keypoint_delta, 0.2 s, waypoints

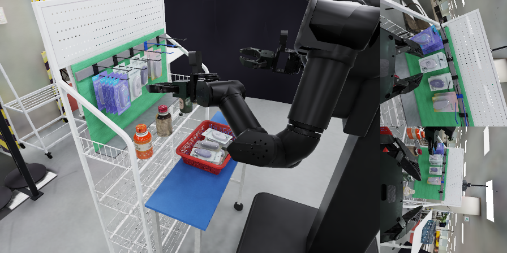R 205 340 1123, -96 -7 28, 29 -9 95, 89. L -148 391 893, -89 14 43, 45 26 85, 54. Camera 618, 0 54 84, 100 0 0

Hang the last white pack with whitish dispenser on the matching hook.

L522497489511509511500508506
